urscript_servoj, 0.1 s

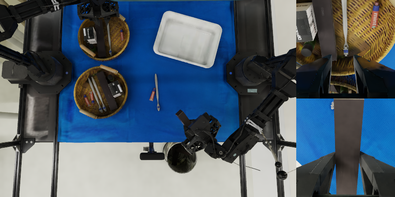R joints 55 12 7 -35 81 110, -241 -152 157, 43 40 -81, 68 -73 0, 26. L joints 35 -3 20 0 74 -61, 184 196 155, 0 1 -100, 9 -100 -1, 25. Camera -235 11 958, 12 -1 -99, 0 -100 1
servoj([0.9577, 0.2107, 0.1169, -0.6062, 1.4195, 1.9272]) # right
rq_move(159) # right
servoj([0.6059, -0.0562, 0.3553, 0.0043, 1.2835, -1.0612]) # left
rq_move(162) # left

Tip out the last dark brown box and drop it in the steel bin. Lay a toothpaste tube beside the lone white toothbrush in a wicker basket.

servoj([1.0338, 0.2713, 0.0348, -0.6178, 1.4593, 1.9268]) # right
rq_move(255) # right
rq_move(159) # left
